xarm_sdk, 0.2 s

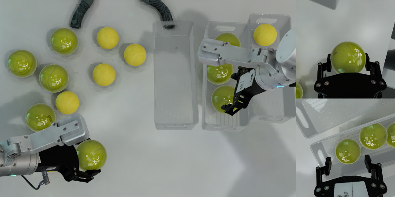R 544 -179 102, 8 26 -96, 94 -34 -1, 68. L 407 130 100, 12 -63 -77, -93 -35 14, 62. Camera 304 -2 867, 28 1 -96, -1 -100 -1
right.set_servo_cartesian([544.3, -179.0, 102.5, -179.2, -16.0, 69.7])
right.set_gripper_position(834)
left.set_servo_cartesian([407.0, 129.5, 100.2, 169.9, -38.6, -63.2])
left.set_gripper_position(756)

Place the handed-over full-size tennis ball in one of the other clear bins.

right.set_servo_cartesian([538.0, -157.0, 133.2, -183.9, -25.3, 81.0])
right.set_gripper_position(850)
left.set_servo_cartesian([454.3, 92.8, 139.3, 155.9, -43.1, -51.9])
left.set_gripper_position(598)
